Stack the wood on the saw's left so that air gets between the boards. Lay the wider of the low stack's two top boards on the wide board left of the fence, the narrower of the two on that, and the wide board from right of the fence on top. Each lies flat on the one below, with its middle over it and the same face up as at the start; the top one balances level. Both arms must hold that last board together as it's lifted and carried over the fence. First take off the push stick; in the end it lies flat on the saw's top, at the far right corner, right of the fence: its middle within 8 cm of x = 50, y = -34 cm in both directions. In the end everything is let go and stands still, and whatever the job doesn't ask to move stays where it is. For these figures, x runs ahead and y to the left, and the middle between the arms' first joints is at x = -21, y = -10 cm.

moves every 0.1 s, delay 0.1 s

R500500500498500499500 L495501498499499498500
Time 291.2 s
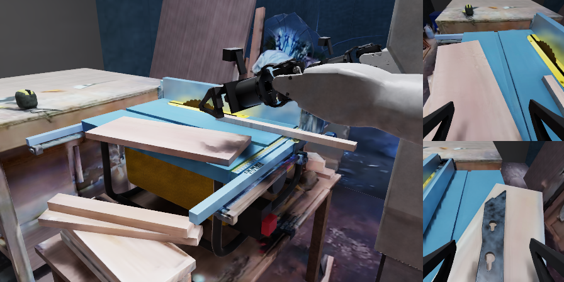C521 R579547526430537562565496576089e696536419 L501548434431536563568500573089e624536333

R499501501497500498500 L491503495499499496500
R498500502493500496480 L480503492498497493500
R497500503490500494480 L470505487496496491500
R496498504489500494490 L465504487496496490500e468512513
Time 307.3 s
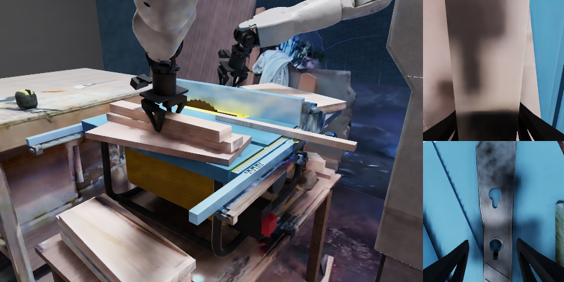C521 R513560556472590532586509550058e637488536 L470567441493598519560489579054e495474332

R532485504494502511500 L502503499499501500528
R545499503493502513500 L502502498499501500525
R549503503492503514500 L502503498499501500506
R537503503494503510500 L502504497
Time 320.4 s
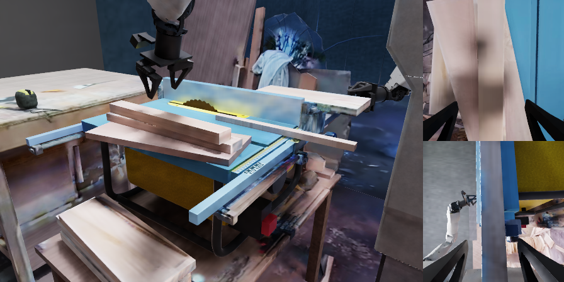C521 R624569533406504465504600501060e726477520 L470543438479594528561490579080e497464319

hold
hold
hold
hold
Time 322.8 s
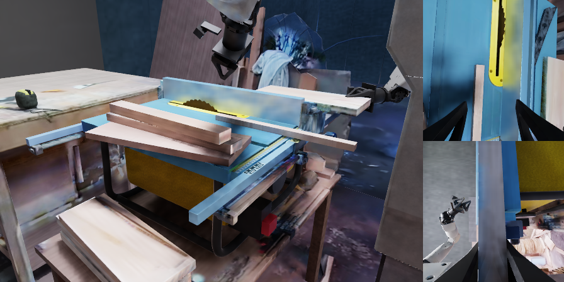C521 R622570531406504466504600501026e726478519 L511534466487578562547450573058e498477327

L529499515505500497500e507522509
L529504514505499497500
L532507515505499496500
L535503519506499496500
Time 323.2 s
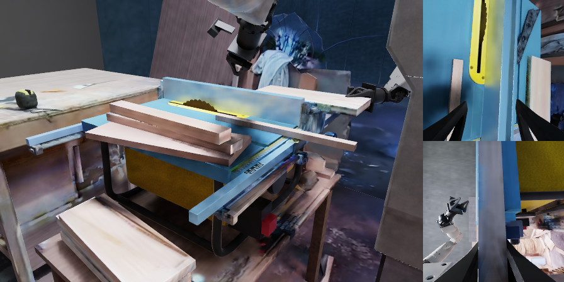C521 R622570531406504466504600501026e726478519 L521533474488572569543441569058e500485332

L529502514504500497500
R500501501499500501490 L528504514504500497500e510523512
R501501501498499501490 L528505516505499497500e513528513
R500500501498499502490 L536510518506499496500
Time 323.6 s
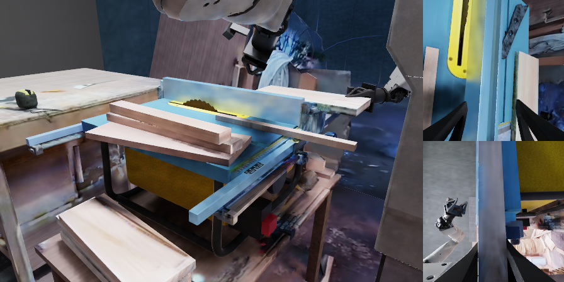C521 R621570530406503466503600501026e726478519 L531532480489567573541436565058e502491337

R501500501 L530509513503500497500
R502501502498499502490 L527507513503500497500
R502501502496499502490 L526505516505499498500
R502501503495499503490 L532505520506499497500
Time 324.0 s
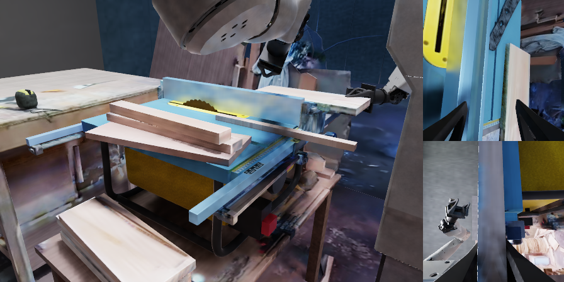C521 R621570530406500465500600499026e725480519 L541535486491563577538430561058e506499343

R502501503497499502490 L529504515504500497500
R502501503497499502490 L529506514504500497500
R503502502496499503490 L527506517505499498500
R503502503495499504490e498514493 L532507520505499497500
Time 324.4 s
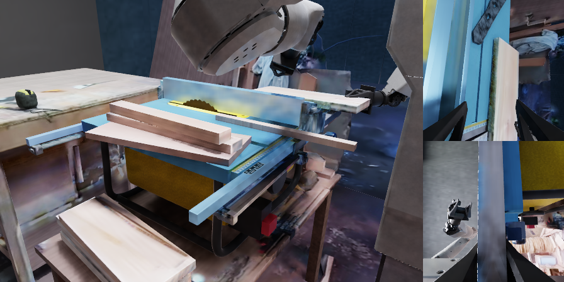C521 R621570531407494464497600493026e724484518 L551536493490556582535424556058e510507350

R503502502496499502490 L530506513503500497500e516519515
R502502501496500502490 L528504514504500497500e517519514
R505503501495500503490 L529506516505499497500
R504503501494500504490 L533507519506498497500
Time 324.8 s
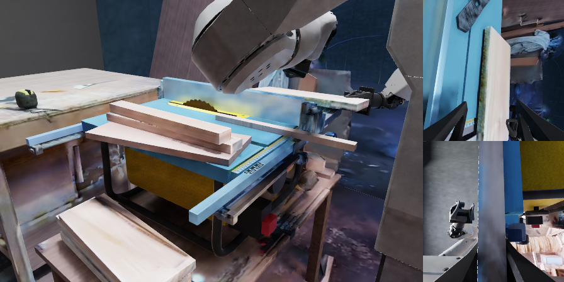C521 R621571532408490463493599490026e723487516 L561537499491552585532421552058e515513356

R503503500495500502490 L528503514504500497500
R503502501496500502490 L529506513503500497500
R504503501495499503490 L528506516505499498500
R504503501494499504490 L533506521506498497500
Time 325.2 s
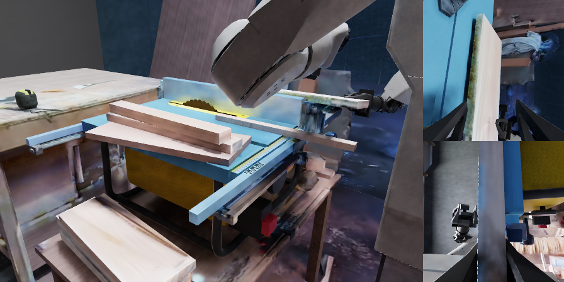C521 R621571533408483464488598483026e721492515 L571538507490545589528416546058e522520363

R503503500496499502490 L529505513504500497500
R503503500495500503490 L528509511504500497500
R504504500494499504490 L524513511505499498500
R503504499495499503490 L519513510503499498500e524516504
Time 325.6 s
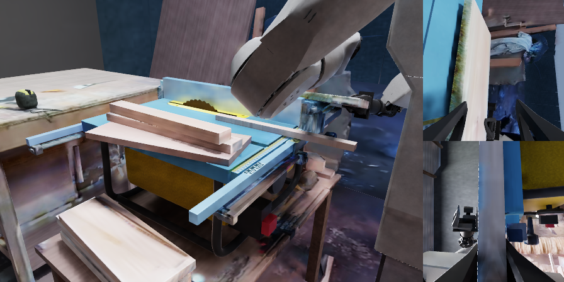C521 R622572533409476465484596476026e719495513 L580540513490538592525411539058e530526368

R502503499495500502490 L520517503502500498500e524515498
R503503500496500502490 L516520499502500498500
R503503499496499503490 L509520498
R502503499497499502490 L505518497500499499500
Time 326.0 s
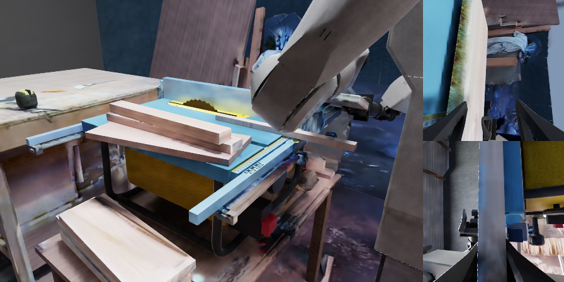C521 R622573533410471467480594472026e718499512 L587546513492536593523410537058e537530369

R502502499 L504512498
R503502499 L504512498
R503502498499499500490 L504512497501500499500
R502502498 L504510498
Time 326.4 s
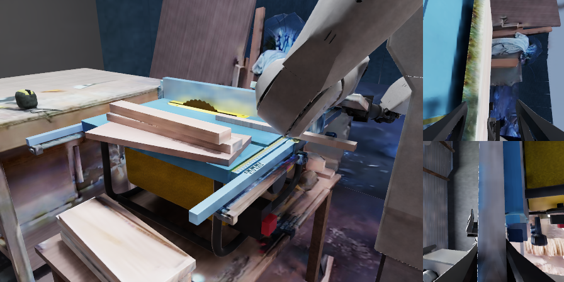C521 R622573533411469467479593470026e717500511 L587550513491534594522409535058e539531367

R502502498 L504510497
R502501499 L503510498
R501501499 L503508498
L503506498e507504496
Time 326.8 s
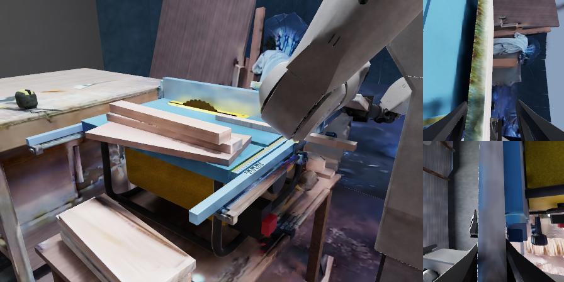C521 R622573533411469467479593470026e716500511 L587553513491534594522409535058e540532366

L503503499e506503496
L504503499
L502501500
hold
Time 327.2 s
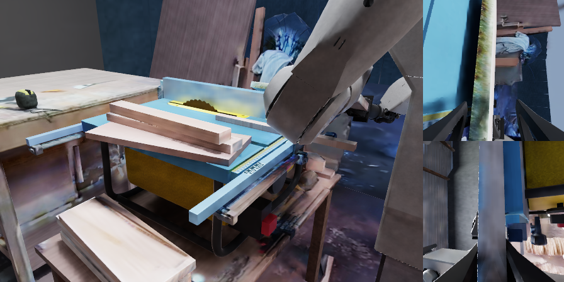C521 R622573534411469467479593470026e716500512 L589554512491534594521409535058e542533365

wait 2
L501503501
L501504502
L501508506
L501510509499501500500
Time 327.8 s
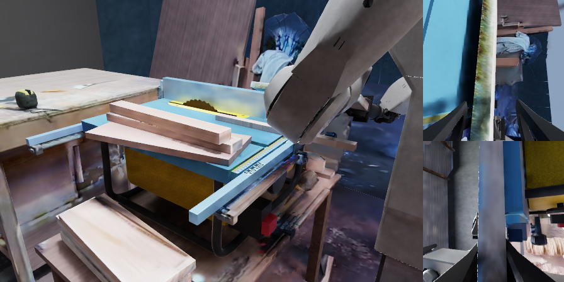C521 R622573534411469467479593470026e716500512 L589556513491534594522409535058e542533366

L501512513
L500512515
L499509518
L499507519
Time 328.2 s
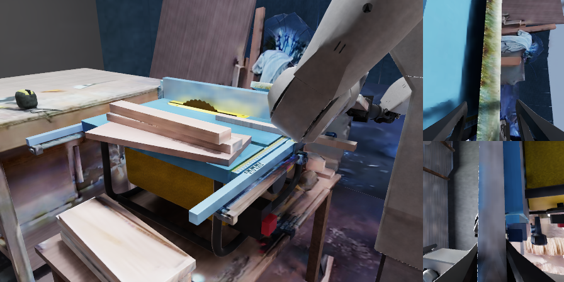C521 R622573534411469467479593470026e716500512 L589560517492535593522409536058e544534369

L500505516
L500503512
L499501507500500501460
L499501503499500500460
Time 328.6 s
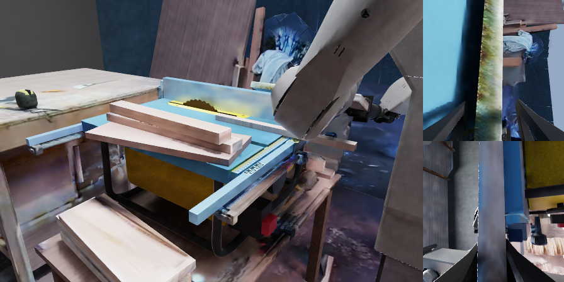C521 R622573534411469467479593470026e716500511 L589562523491535593522409536044e546535374

L499500501500500500460e503502499
L500499500500500500475e504502498
R500499500 L499498500500500500475
R500497500502500499490 L500498500501500499475
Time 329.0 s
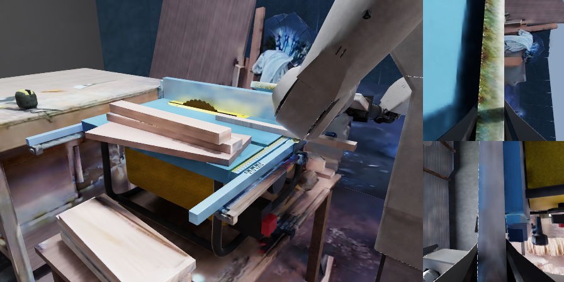C521 R622573534411468467478593469026e717499512 L588563523492535593523410536026e547535374

R499489502506500497490 L498494500504500498490
R497481503509500495490 L496488501507500498490
R495468505513500493490 L494477502510500496490
R493457507516500492490 L494468503512500496490
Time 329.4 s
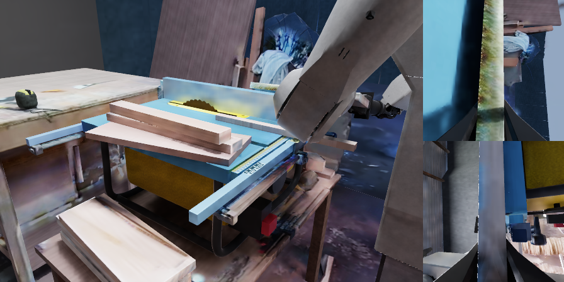C521 R622569533409477466486596474026e721491515 L587561523493531595518407532026e547535371

R490445508519500492490e520431525 L491458505514501495490
R488439509519500492490e517423525 L489452506515501494490e506503490
R487436507518500491490e513419524 L488451505514501493490e507504490
R487434506518500490490e508413523 L489450503513500493490
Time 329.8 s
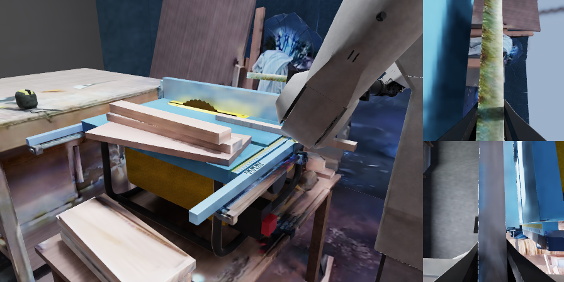C521 R617552535407491464494599489026e726472521 L582549524495517598510402517026e548536368

R489441505515500491490e504420519 L492456503511501495490
R489446505514500492490e501428515 L492460504510500496490
R489458507512499495490e500449510 L493468504509500499490
R492472506510499498490e500468505 L496476504506500501490
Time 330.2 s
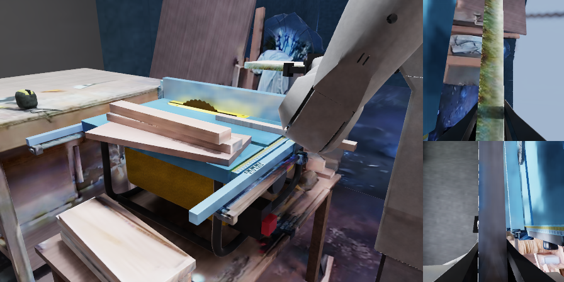C521 R615539535407502464503600498026e728455526 L580540524496509600503400509026e549536366

R497488504506500501490 L500488502503500501490e504502501
R500498501503501501490 L502497501e505502500
R499499502503501501490 L502498500
R497496503504500501490 L499493502
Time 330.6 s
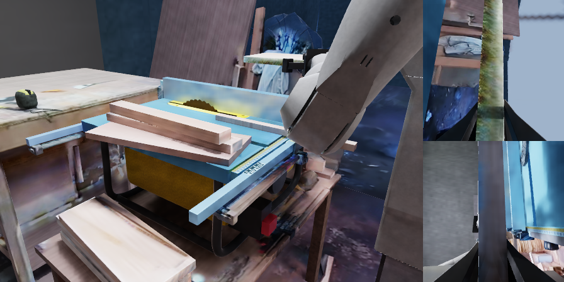C521 R615536535407505463505600501026e728448527 L580537524496506600502400506026e549537366

R495494504504500502490 L498491503
R497495504503500501490 L499493502
R499498502 L501496501
L502498500
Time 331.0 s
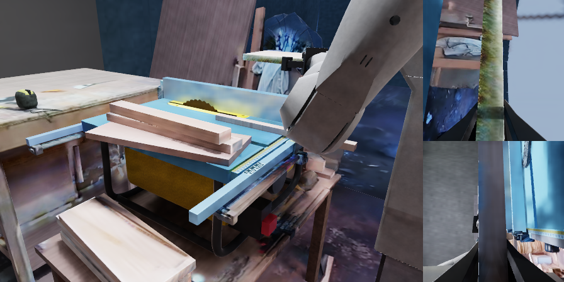C521 R614535535407505464504600503026e728448527 L579536525496504600504400505026e549537366

L502499500
hold
hold
R496498499 L497496498
R492495497 L493494496
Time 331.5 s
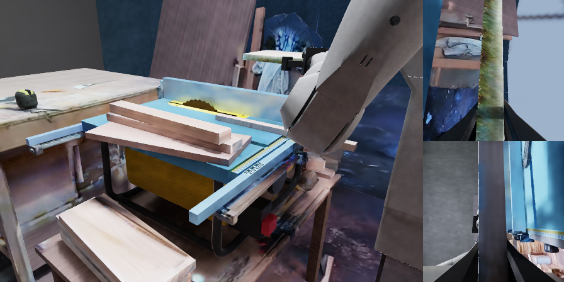C521 R614535535407505464504600504027e728448527 L579535525496505600503400505026e548536365

R480491490 L481491490
R471490485 L472489485
R478493489 L479492489
R478497488 L478496489500502501490
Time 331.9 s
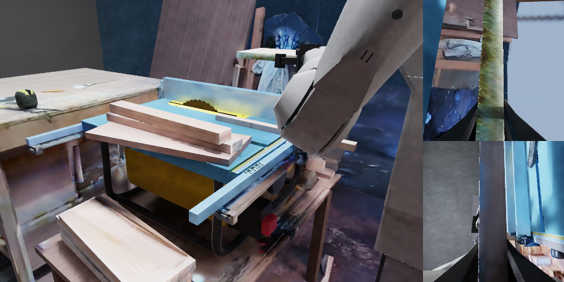C521 R605530531407505463504600506027e727449527 L570531520495504600503400504026e545535360

R474499483499501500490 L475499486
R467498481 L467497482e490494475
R465497480 L465496481e492494474
R467500481 L467500481
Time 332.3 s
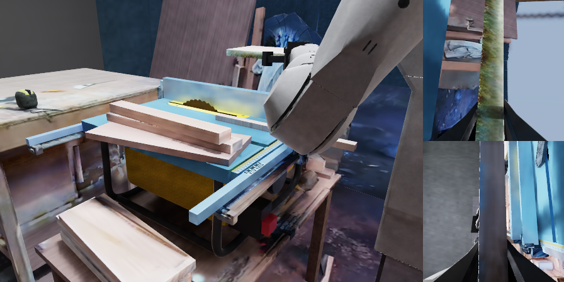C521 R596529526407505465504600506027e726455527 L561530516497505600503400505026e540532354

R467502479498501500490 L468503481500501501490
R478502486 L478502487
R477500486 L477500487e499497484
R473499484 L473499485e501497482
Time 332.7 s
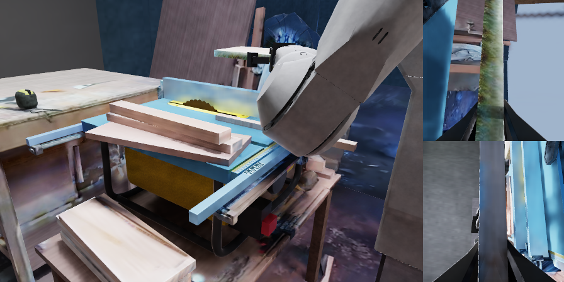C521 R586530520406506466504600506027e724465526 L550531510498505600503400505027e537529347

R466499480 L467499481501501500490
R478501485e496530491 L479500486
R479500484498500501490e496532489 L478500485
R476500480 L476500483e502497482
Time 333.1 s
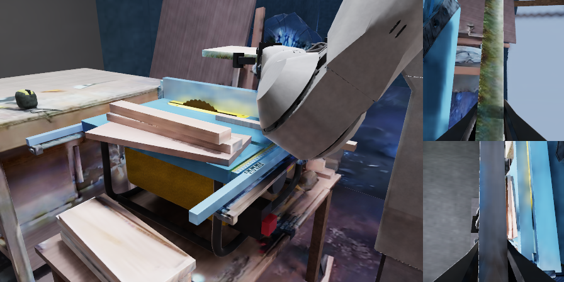C521 R575529515406506466504600507027e721477524 L539530504498504600503400504027e536527340

R470503474 L470502478500502500490e504496478
R479502481 L480502483
R481500481498500500490 L482501484
R477498478e491535483 L477499480
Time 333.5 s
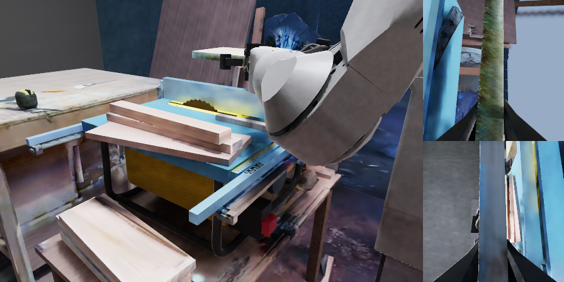C521 R566530508406506467504600506027e718489519 L530531498499505600503400505027e537526334

R469498472e486546477 L469498475500502501490e502494478
R479501477 L479500482e508500485
R481503476497499501490 L482505481
R480502475 L479504479
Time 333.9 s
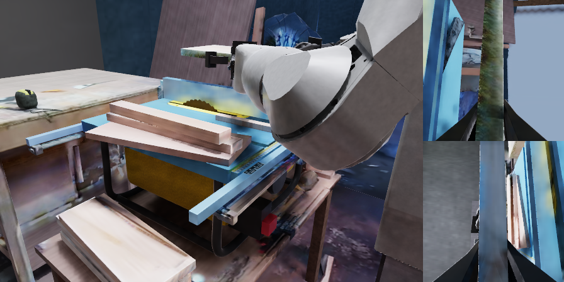C521 R557529500405506469504600506027e713501514 L521530491500505600504400505027e538524328

R471501471e479541476 L472502474e501492480
R478498479e485535476 L479498481e506498487
R479500478e484532476 L480501482
R478502473497499500490 L477505479500501500490
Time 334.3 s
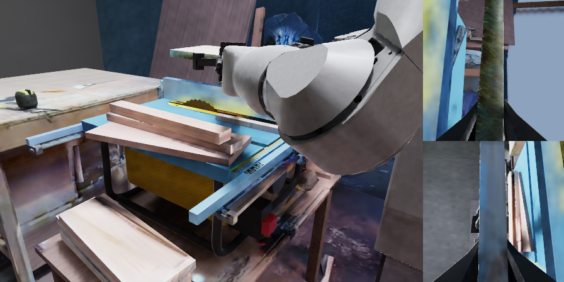C521 R548529493405506469504600507027e707511508 L512529483500505600504400505027e538522322

R472501468 L471503474e502493484
R479498478 L479498481e507499490
R480497480499499501490e481524479 L480499482
R478499477e479527475 L478501480
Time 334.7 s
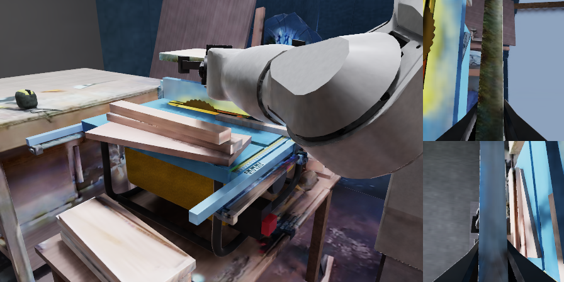C521 R540529485405506470505600506027e700520502 L504530476501505600504400505027e539521319

R470500468 L470501474500502500490e501494487
R478498475497499502490 L478500480e506500493
R481497476498498501490 L481501481
R480499474 L481502478
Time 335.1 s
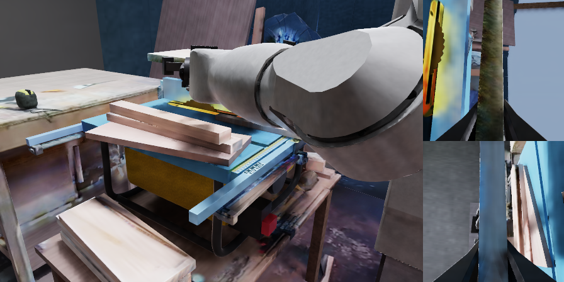C521 R531529477404506471505600506027e691529493 L495530469503505600504400505027e540520315

R474499467e473521475 L473501471501501500490
R481496475498499502490e480517478 L480500479e505500494
R484498473498499502490 L483501479500502500490e509503495
R484503471 L484504476
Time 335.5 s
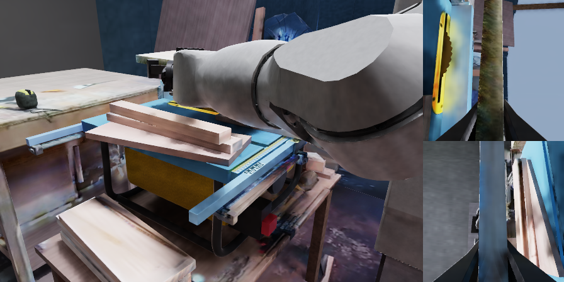C521 R524530469404506472504600506027e684534487 L488530461504505600504400504027e540518312

R480503464498499501490 L480506469500502499490
R484498471 L483501476
R485498471498499501490 L484499476e497490489
R484499468 L483500473501502500490e498490488
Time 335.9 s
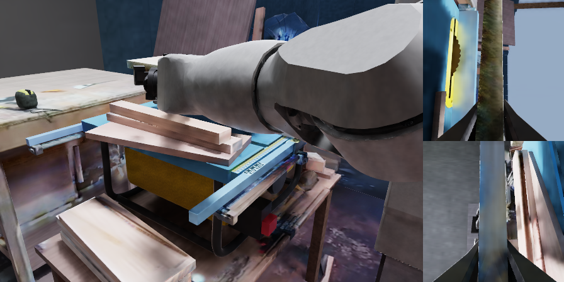C521 R518532459404506474505600506027e678538480 L482532451506505600504400505027e541516308

R481502462499499501490e479513469 L480504466
R486499471e485511473 L484503475
R486499470497499502490 L485502476500502500490
R484502467498500501490 L483503473e488480486
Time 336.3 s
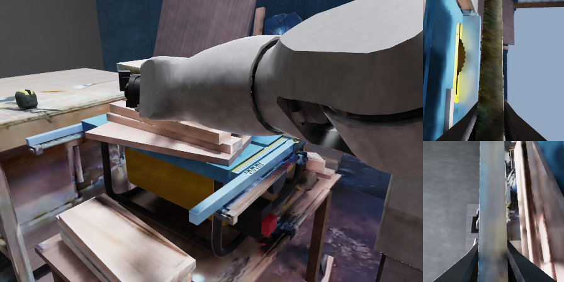C521 R512533449403507476505600506027e672541471 L476534442507504600504400504027e540512304

R481503461 L479504467500502500490e485475483
R486498472497499502490 L484501476
R487502474498498502490 L485505479
R485509472499499501490 L484510477501502500490
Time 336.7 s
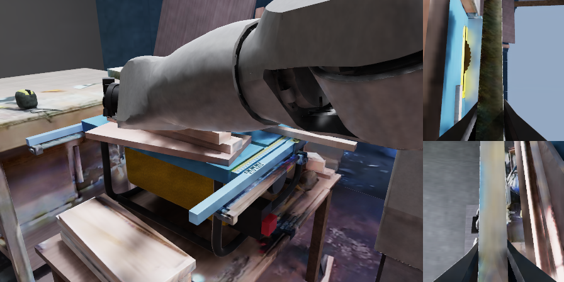C521 R507535439403507478505600506027e667543464 L471536433509504599504400504027e536506301

R485509470e485505475 L483513475e485481493
R486513473497499501490e487504475 L484517479e483481495
R489517479497499502490 L485514483499502501490
R491510484498499502490 L489510488
